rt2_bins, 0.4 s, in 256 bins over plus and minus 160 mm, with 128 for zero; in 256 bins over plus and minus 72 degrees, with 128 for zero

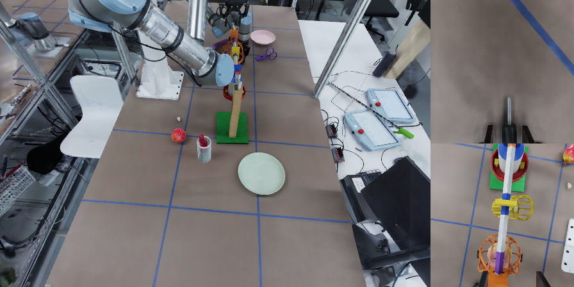R 424 -13 425, 0 -2 -100, -99 -16 0, 64. L 513 272 17, 4 -4 -100, 66 75 0, 40. Camera 406 -1129 996, -2 57 -82, 100 7 2

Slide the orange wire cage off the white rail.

0 130 136 127 128 128 126 67 128 128 127 128 128 128 138
